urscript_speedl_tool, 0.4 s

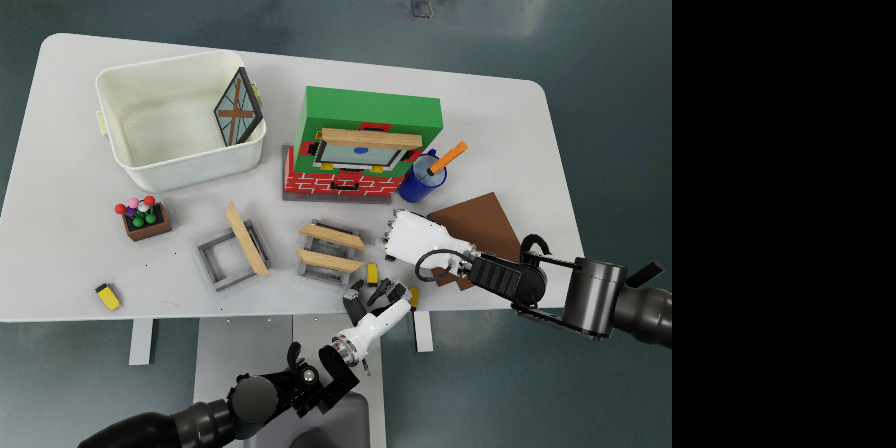R 267 711 206, 0 100 0, -98 0 19, 36, tips -65 119 176, -73 175 192, -67 123 143, -86 121 132, -107 126 124. L 222 742 134, -1 65 76, 100 0 1, 35, tips 31 111 191, 33 181 200, 40 128 150, 61 130 141, 82 136 135. Camera 748, 19 93 31, 98 -20 0

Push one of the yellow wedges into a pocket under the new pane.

speedl(in_tool([0.000, 0.000, 0.000, 0.00, 0.00, 0.00]), a=5) # right
rq_move(138) # right
set_thumb([0.000, 0.000, 0.000]) # right
set_index([0.000, 0.000, 0.000]) # right
set_middle([0.000, 0.000, 0.000]) # right
set_ring([0.000, 0.000, 0.000]) # right
set_little([0.000, 0.000, 0.000]) # right
speedl(in_tool([0.001, 0.001, -0.001, 0.01, 0.00, -0.01]), a=5) # left
rq_move(255) # left
set_thumb([0.001, 0.015, -0.001]) # left
set_index([0.001, -0.025, -0.001]) # left
set_middle([0.000, 0.000, 0.000]) # left
set_ring([0.000, 0.000, 0.000]) # left
set_little([0.000, 0.000, 0.000]) # left
